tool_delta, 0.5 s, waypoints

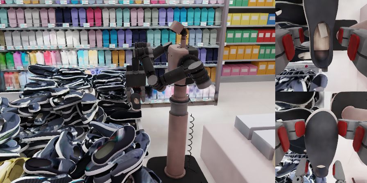R -25 727 1853, -2 99 -14, 100 4 8, 62. L -12 707 1728, 0 95 32, 100 -2 6, 94. Camera 1015, 0 34 94, 100 0 0

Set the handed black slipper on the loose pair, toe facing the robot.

R551495486501499503451 L443500483501501496502
